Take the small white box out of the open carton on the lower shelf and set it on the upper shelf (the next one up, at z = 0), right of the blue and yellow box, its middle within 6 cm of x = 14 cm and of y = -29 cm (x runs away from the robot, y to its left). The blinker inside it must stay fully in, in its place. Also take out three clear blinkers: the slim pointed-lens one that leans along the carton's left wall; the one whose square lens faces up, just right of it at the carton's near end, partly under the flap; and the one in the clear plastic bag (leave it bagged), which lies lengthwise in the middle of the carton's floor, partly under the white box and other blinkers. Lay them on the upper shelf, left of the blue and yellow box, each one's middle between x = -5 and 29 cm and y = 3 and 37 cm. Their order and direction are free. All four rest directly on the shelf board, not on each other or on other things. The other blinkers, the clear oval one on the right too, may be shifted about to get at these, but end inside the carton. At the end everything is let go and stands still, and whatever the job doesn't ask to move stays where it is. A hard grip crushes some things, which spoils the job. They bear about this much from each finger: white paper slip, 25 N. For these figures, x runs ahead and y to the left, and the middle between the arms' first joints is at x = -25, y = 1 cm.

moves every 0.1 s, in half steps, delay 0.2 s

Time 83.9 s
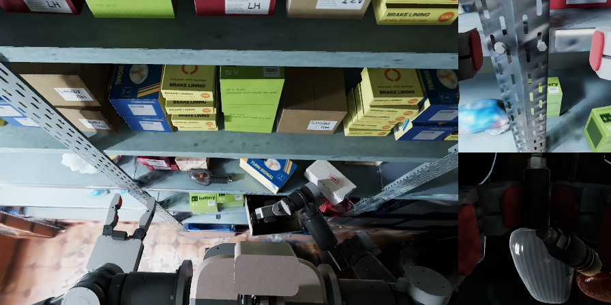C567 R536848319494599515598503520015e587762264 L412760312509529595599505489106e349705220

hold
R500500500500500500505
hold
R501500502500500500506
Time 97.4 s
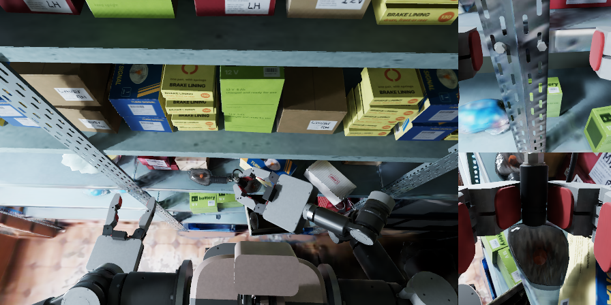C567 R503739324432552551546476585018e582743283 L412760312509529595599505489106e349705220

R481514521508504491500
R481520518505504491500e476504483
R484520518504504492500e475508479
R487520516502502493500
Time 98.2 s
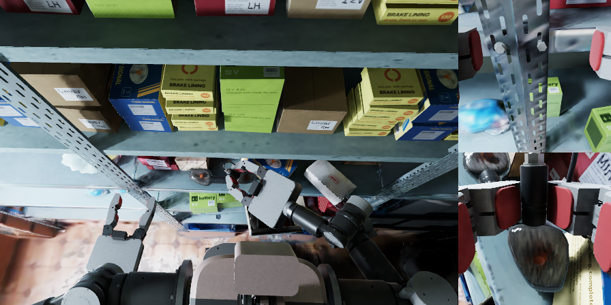C567 R496745333440554560548464580018e578746279 L412760312509529595599505489106e349705220

R496514514e491512482
R493512511
R496512514
R497512512
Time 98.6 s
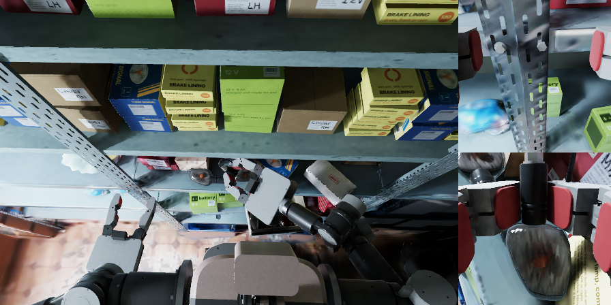C567 R495747335440553560547463580018e578748277 L412760312509529595599505489106e349705220

R499508506
R501504502
hold
hold
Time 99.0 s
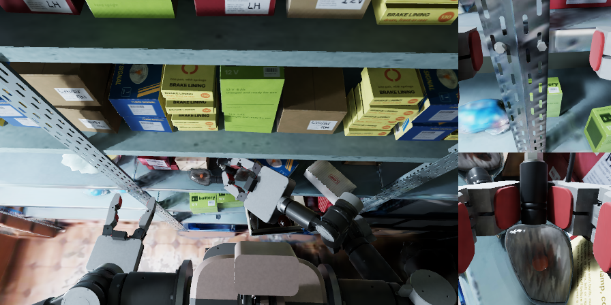C567 R494748337440553560547464580018e579749276 L412760312509529595599505489106e349705220

hold
R504500499499506498500
R510500497499512498500
R512498496502514499500
R511498494500512500500
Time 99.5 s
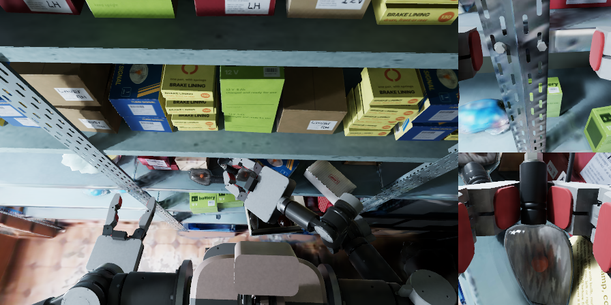C567 R496750337444555562551464578018e578748276 L412760312509529595599505489106e349705220

R503498495500506500500
hold
hold
hold
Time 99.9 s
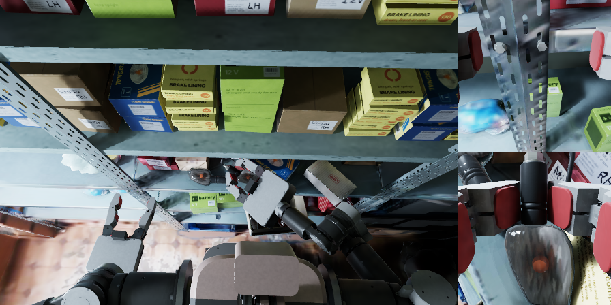C567 R498750336448555565555463575018e576748275 L412760312509529595599505489106e349705220

hold
R500500500500500500526
R500500500500500500526
R500500500500500500507
hold
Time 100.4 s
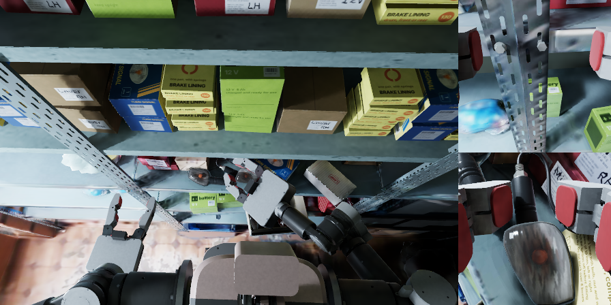C567 R498749336448555565555463575043e576747275 L412760312509529595599505489106e349705220

hold
hold
R500500500500500500506
hold
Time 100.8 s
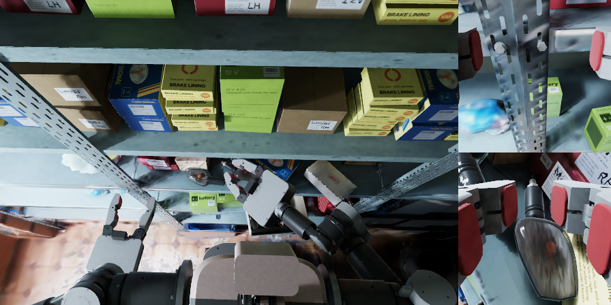C567 R498749336448555565555463575044e576747275 L412760312509529595599505489106e349705220

hold
R500500500500500500507
hold
hold
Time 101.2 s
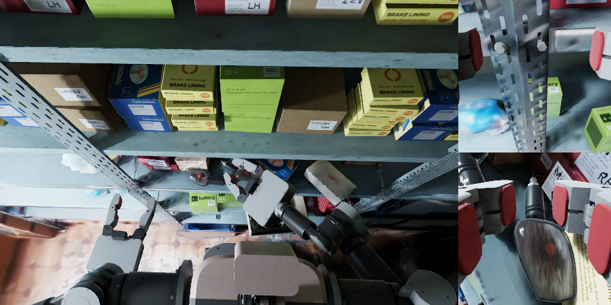C567 R498749336448555565555463575044e576747275 L412760312509529595599505489106e349705220

hold
R500500500500500500507
hold
hold
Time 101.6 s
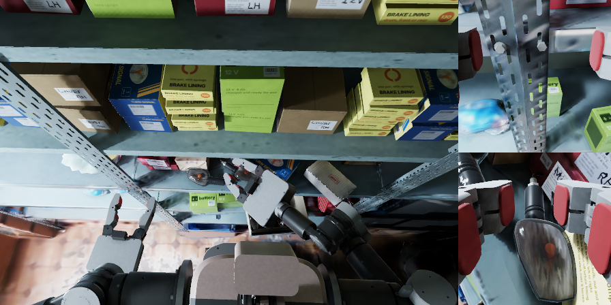C567 R498749336448555565555463575043e576747275 L412760312509529595599505489106e349705220

R500500500500500500505
R500500500500500500506
hold
hold
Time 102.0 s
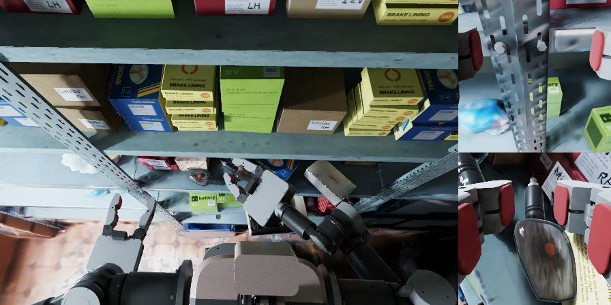C567 R498749336448555565555463575042e576747275 L412760312509529595599505489106e349705220

R500500500500500500508
R500500500500500500505
hold
hold
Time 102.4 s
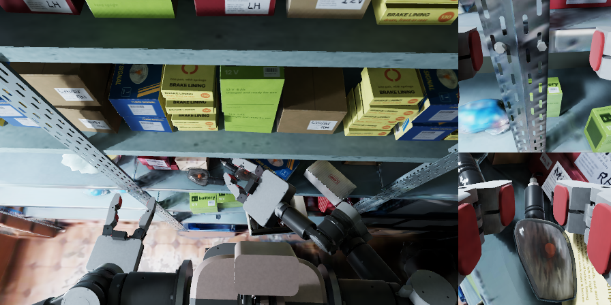C567 R498749336448555565555463575038e576747275 L412760312509529595599505489106e349705220

R500500500500500500508
hold
hold
R500500500500500500506
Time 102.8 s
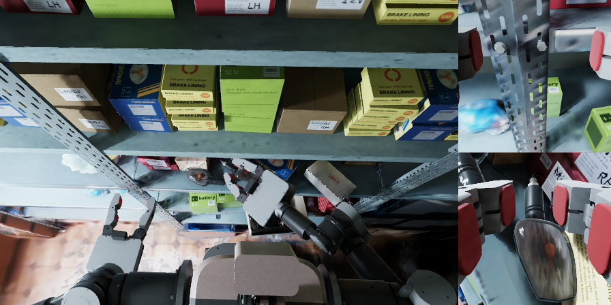C567 R498749336448555565555463575034e576747275 L412760312509529595599505489106e349705220

R500500500500500500506
hold
hold
R500500500500500500510
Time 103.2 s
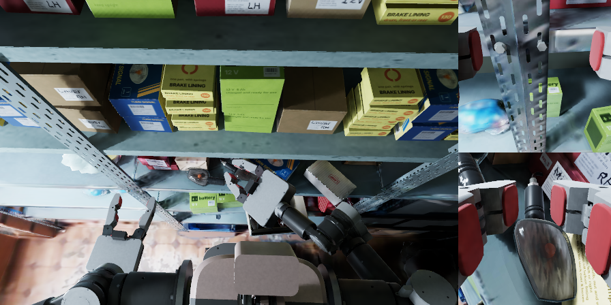C567 R498749336448555565555463575034e576747275 L412760312509529595599505489106e349705220

hold
hold
hold
R500500500500500500507
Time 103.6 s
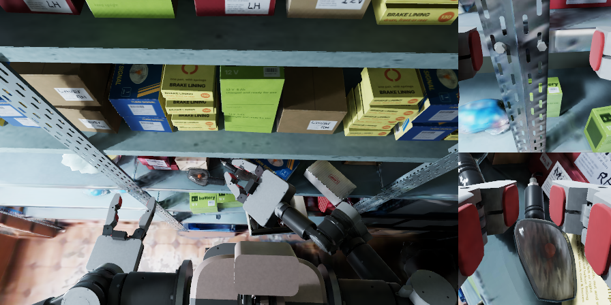C567 R498749336448555565555463575035e576747275 L412760312509529595599505489106e349705220

hold
hold
R500500500500500500505
R500500500500500500507
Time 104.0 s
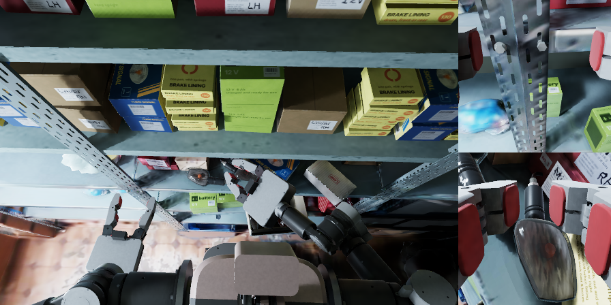C567 R498749336448555565555463575038e576747275 L412760312509529595599505489106e349705220

hold
hold
R507486492500500500506
R512470483500500500506
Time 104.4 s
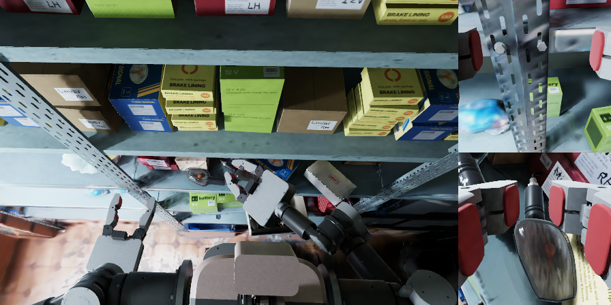C567 R498749336448555565555463575041e575747276 L412760312509529595599505489106e349705220

R512462477497496505500
R514458476494490512500
R518460475493486516508
R520458474489484519500
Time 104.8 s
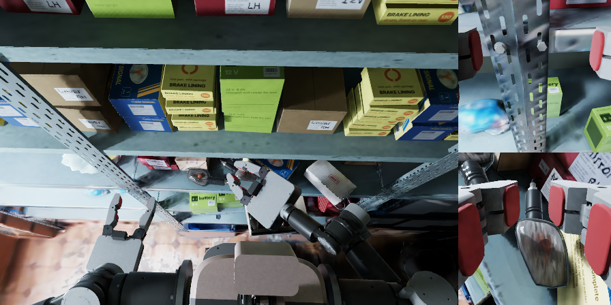C567 R499742331443554562553468578043e574744277 L412760312509529595599505489106e349705220

R514476486494490512500
R504496499
R500502500500500500510
hold
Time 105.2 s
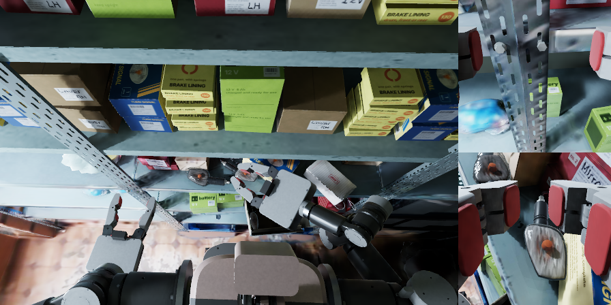C567 R503737328434551555550476583044e576743279 L412760312509529595599505489106e349705220

hold
hold
R500500500500500500506
hold
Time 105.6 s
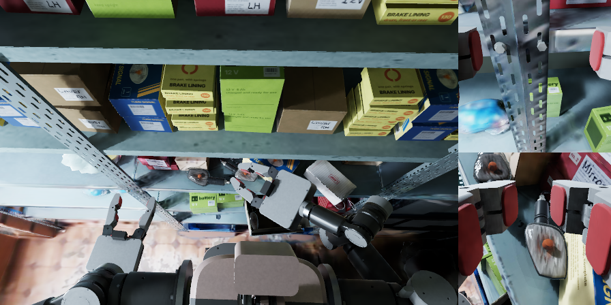C567 R503737328434551555550476583044e576743279 L412760312509529595599505489106e349705220

hold
R500500500500500500505
R500500500500500500507
hold
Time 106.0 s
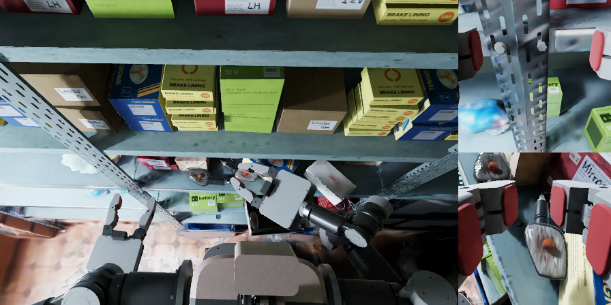C567 R503737328434551555550476583043e576743279 L412760312509529595599505489106e349705220

hold
R500500500500500500507
hold
hold
